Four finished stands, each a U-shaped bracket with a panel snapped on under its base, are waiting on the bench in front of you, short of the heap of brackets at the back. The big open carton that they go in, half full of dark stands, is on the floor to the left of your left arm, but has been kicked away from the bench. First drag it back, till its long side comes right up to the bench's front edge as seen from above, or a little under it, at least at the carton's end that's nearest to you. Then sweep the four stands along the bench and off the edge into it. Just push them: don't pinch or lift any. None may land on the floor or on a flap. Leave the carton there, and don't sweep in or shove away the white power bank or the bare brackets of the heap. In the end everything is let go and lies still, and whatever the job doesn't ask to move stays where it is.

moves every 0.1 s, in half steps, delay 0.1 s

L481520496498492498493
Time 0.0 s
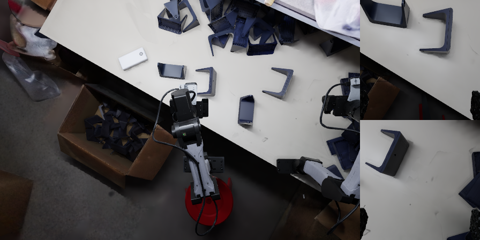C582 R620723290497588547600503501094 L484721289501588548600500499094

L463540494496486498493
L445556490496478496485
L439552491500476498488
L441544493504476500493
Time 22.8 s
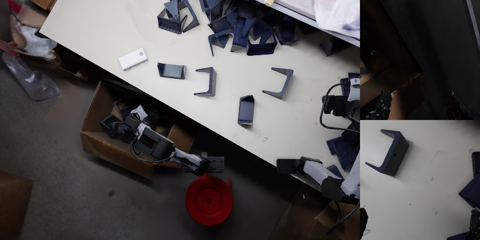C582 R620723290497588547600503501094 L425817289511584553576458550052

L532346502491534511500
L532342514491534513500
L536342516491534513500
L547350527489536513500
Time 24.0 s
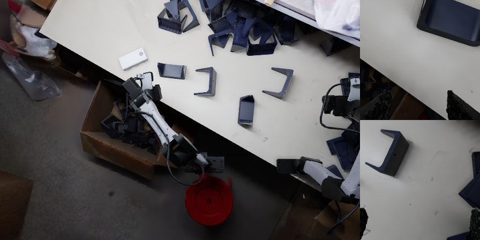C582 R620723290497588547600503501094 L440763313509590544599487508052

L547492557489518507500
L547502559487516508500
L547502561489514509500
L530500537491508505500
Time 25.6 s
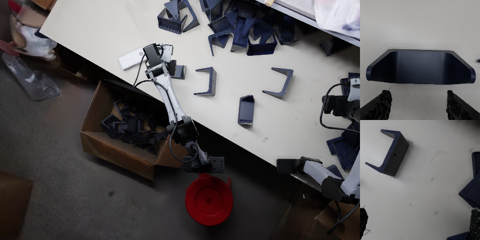C582 R620723290497588547600503501094 L456760340506592539599500486052

L511506505492500501500
L510506497494500499500
L505504493494498499500
L503504494494498499500
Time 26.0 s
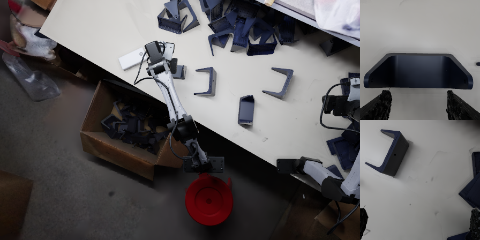C582 R620723290497588547600503501094 L457761341506592538599501484052

L503504494494498499500
L503504494
L504504496
L504504496
L504502498
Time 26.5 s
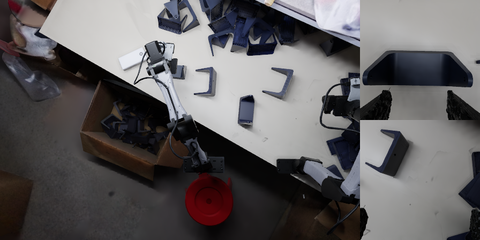C582 R620723290497588547600503501094 L457761341506593536599500485052

hold
hold
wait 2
L500518520
L505538540
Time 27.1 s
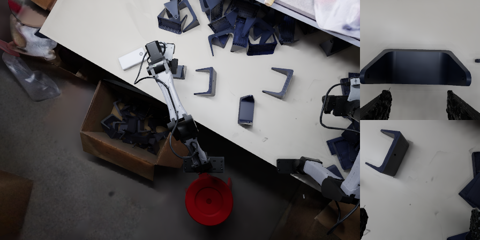C582 R620723290497588547600503501094 L458761340506593536599499485052

L506558556
L507568564
L504564570
L501556574508500503500
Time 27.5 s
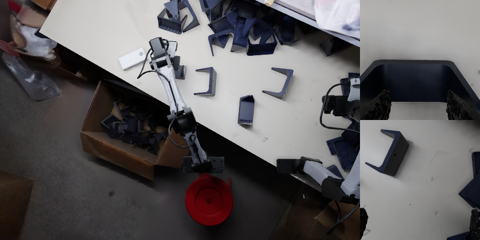C582 R620723290497588547600503501094 L460772347507595532599498484052

L498556571510500503500
L499560564508500503500
L498568553508500503500
L497572547508498503500
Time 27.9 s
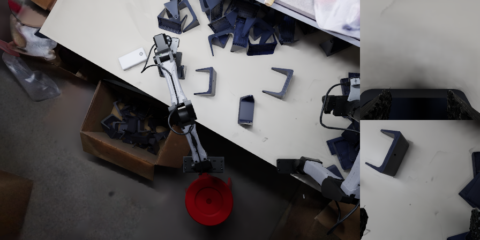C582 R620723290497588547600503501094 L461783356507594532599498484052

L496556535508498503500
L495550525506498501500
L496544517
L495540511
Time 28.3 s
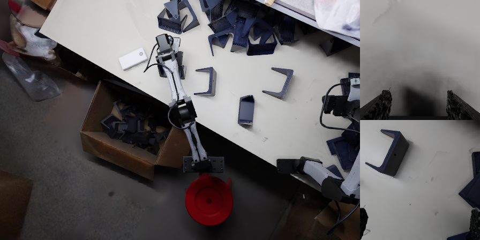C582 R620723290497588547600503501094 L461790360506594534599499485052

L496538504
L496536502
L496526496
L493512493506500501500
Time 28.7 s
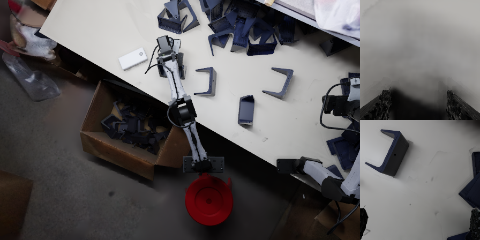C582 R620723290497588547600503501094 L461795359507594533599498485052

L492512483
L493512477
L491512471
L486510467496502500500
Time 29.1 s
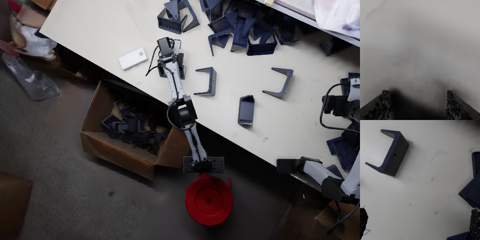C582 R620723290497588547600503501094 L461795360505593537599500485052

L477512460492502499500
L468512451490502499500
L459510442488502499500
L450510435486500500500
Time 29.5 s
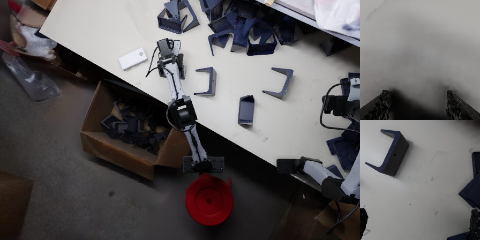C582 R620723290497588547600503501094 L460795359506592539599500484052

L444508432484500502500
L439508426482500500500
L436506419480500502500
L432506413478498503500
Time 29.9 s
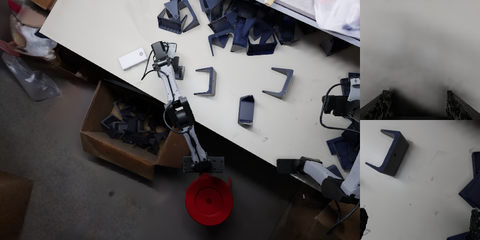C582 R620723290497588547600503501094 L454795355506593537599500483052

L427506408476498503500
L426506402476498503500
L422506398478500503500
L418506397478500501500
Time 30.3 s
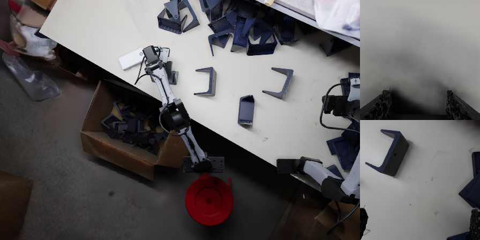C582 R620723290497588547600503501094 L445795348505594533599500484052

L415506395482502500500
L418506397484502500500
L418506399486502500500
L500500500500500500500
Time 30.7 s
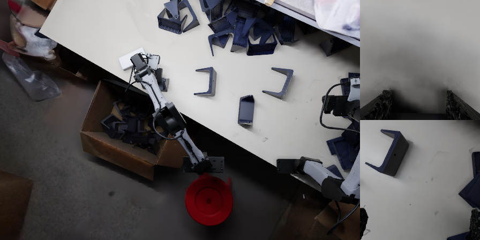C582 R620723290497588547600503501094 L432795339504595530599500485052

L500500500500500500500
L505500506
hold
hold
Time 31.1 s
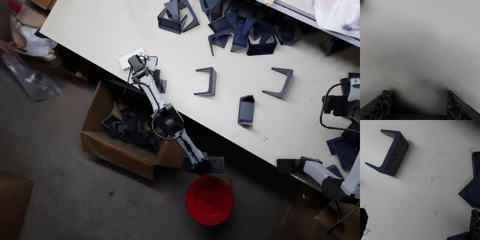C582 R620723290497588547600503501094 L431795338503595530599501486052

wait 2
L501502488496500500500
L504502479494502499500
L509502471490502499500
L512502462488504499500
L495500452490504499500
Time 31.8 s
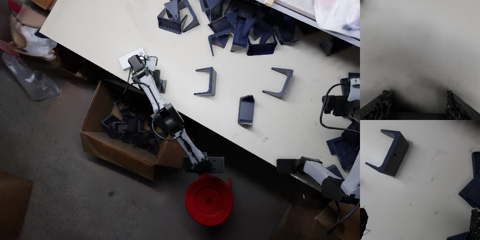C582 R620723290497588547600503501094 L430795338503596529599501487052

L475500438490504497500
L455500427492504497500
L436500415492502497500
L423500408492502499500
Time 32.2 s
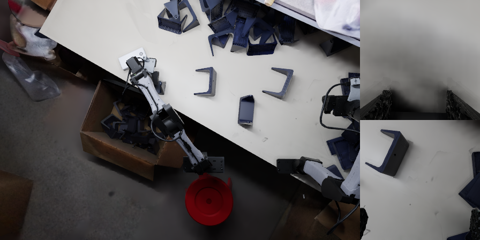C582 R620723290497588547600503501094 L427795335504596529599500485052

L423500408490504499500
L430498413490506499500
L437496421492508499500
L458470436494508499500
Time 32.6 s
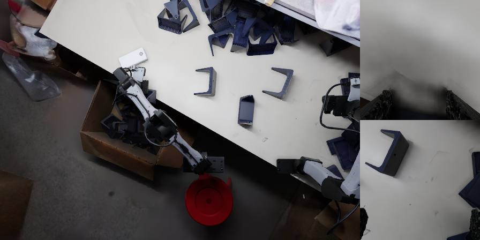C582 R620723290497588547600503501094 L414794323503596527599501488052

L482446448496508498500
L521436471494516501500
L547430489492524503500
L570428496493534509500
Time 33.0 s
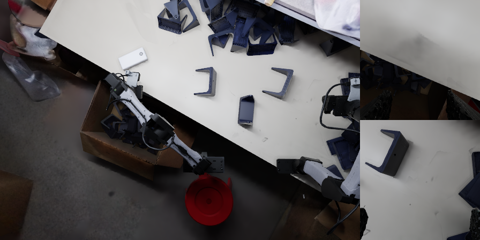C582 R620723290497588547600503501094 L409792316504597523599499486052

L585418504494542515500
L595414505494548519500
L597424499494548519500
L591438489490546519506
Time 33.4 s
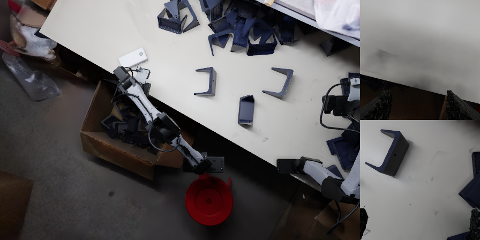C582 R620723290497588547600503501094 L422785319503598518595503468052

L587446484490546517506
L583446488490546519506
L585444488490546519500
L587446486490546519500
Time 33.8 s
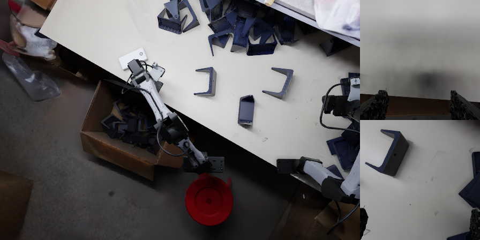C582 R620723290497588547600503501094 L436780320499599513585508447059

L589448484490544517500
L588452480490542517505
L586456480490542517505
L586458478490540517505
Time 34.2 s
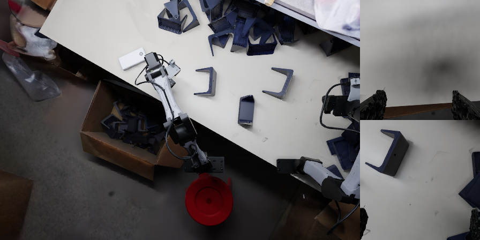C582 R620723290497588547600503501094 L450776322494599510570511430063

L586460480492540517500
L586464478492538517500
L584466478492536517500
L582466478494534519500
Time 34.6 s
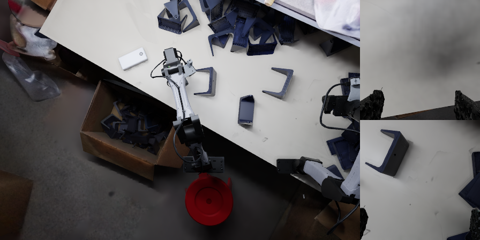C582 R620723290497588547600503501094 L465774324488599508554513417066

L580468479494534519500
L580470477494532517506
L578472479496532517506
L576474477496532517505
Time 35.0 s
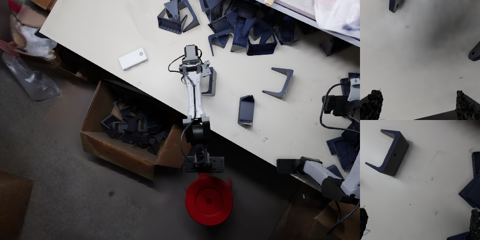C582 R620723290497588547600503501094 L481773325482598508537515408070

L576474477496530517500
L574472479496530517500
L574472481496530517500
L573474484496530519500
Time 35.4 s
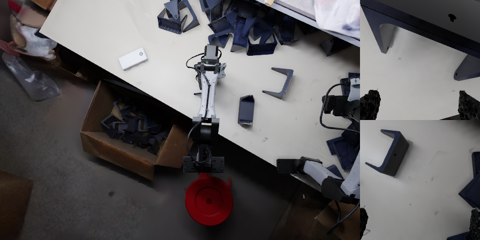C582 R620723290497588547600503501094 L496772325478597510521515403073

L567474490498528516500
L543482491496520515500
L531492490493516513506
L523500487491514513506
